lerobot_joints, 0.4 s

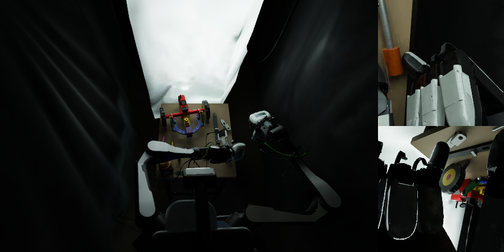R joints -1 -33 55 -19 -34 -47, 433 -306 146, -7 55 -83, -99 3 11, 48, tips 48 107 63, 49 34 70, 27 74 -2, 39 71 -18, 48 69 -36. L joints 22 -114 78 51 16 69, 400 -203 8, 21 6 -98, 12 -99 -4, 14, tips 33 -98 63, 36 -46 71, 25 -74 9, 40 -72 -4, 57 -69 -15. Camera -100 38 1163, 49 -1 -87, 1 -100 1
{"right_j1.pos": -1.3, "right_j2.pos": -33.0, "right_j3.pos": 55.0, "right_j4.pos": -18.7, "right_j5.pos": -33.7, "right_j6.pos": -47.5, "right_grip.pos": 50, "right_thumb_x.pos": 48.2, "right_thumb_y.pos": 107.2, "right_thumb_z.pos": 63.2, "right_index_x.pos": 49.5, "right_index_y.pos": 34.0, "right_index_z.pos": 70.1, "right_middle_x.pos": 27.2, "right_middle_y.pos": 73.7, "right_middle_z.pos": -2.4, "right_ring_x.pos": 39.0, "right_ring_y.pos": 71.2, "right_ring_z.pos": -18.0, "right_little_x.pos": 47.9, "right_little_y.pos": 68.8, "right_little_z.pos": -36.1, "left_j1.pos": 21.9, "left_j2.pos": -114.2, "left_j3.pos": 77.8, "left_j4.pos": 51.0, "left_j5.pos": 16.3, "left_j6.pos": 69.5, "left_grip.pos": 14, "left_thumb_x.pos": 33.2, "left_thumb_y.pos": -98.0, "left_thumb_z.pos": 63.2, "left_index_x.pos": 35.9, "left_index_y.pos": -46.4, "left_index_z.pos": 70.8, "left_middle_x.pos": 25.2, "left_middle_y.pos": -74.0, "left_middle_z.pos": 8.7, "left_ring_x.pos": 40.4, "left_ring_y.pos": -72.3, "left_ring_z.pos": -4.4, "left_little_x.pos": 57.0, "left_little_y.pos": -69.2, "left_little_z.pos": -15.4}

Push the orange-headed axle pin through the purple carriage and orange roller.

{"right_j1.pos": -1.3, "right_j2.pos": -33.0, "right_j3.pos": 55.0, "right_j4.pos": -18.7, "right_j5.pos": -33.7, "right_j6.pos": -47.5, "right_grip.pos": 47, "right_thumb_x.pos": 48.1, "right_thumb_y.pos": 108.1, "right_thumb_z.pos": 63.3, "right_index_x.pos": 49.3, "right_index_y.pos": 33.4, "right_index_z.pos": 70.3, "right_middle_x.pos": 27.2, "right_middle_y.pos": 73.7, "right_middle_z.pos": -2.4, "right_ring_x.pos": 39.1, "right_ring_y.pos": 71.2, "right_ring_z.pos": -17.9, "right_little_x.pos": 47.8, "right_little_y.pos": 68.7, "right_little_z.pos": -36.2, "left_j1.pos": 18.4, "left_j2.pos": -102.5, "left_j3.pos": 65.5, "left_j4.pos": 42.8, "left_j5.pos": 20.9, "left_j6.pos": 78.4, "left_grip.pos": 0, "left_thumb_x.pos": 33.2, "left_thumb_y.pos": -98.1, "left_thumb_z.pos": 63.2, "left_index_x.pos": 35.9, "left_index_y.pos": -46.3, "left_index_z.pos": 70.8, "left_middle_x.pos": 25.2, "left_middle_y.pos": -74.0, "left_middle_z.pos": 8.7, "left_ring_x.pos": 40.5, "left_ring_y.pos": -72.3, "left_ring_z.pos": -4.4, "left_little_x.pos": 57.0, "left_little_y.pos": -69.2, "left_little_z.pos": -15.4}
